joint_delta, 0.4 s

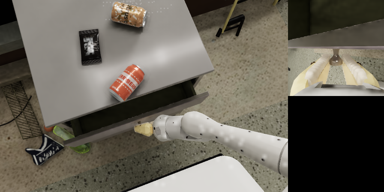R joints -39 20 62 125 56 18 -27, 366 -22 -204, 35 66 -66, 0 -71 -71, 23. Camera 245 6 830, 22 -8 -97, -34 -94 0

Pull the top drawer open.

R339479618566539520435477
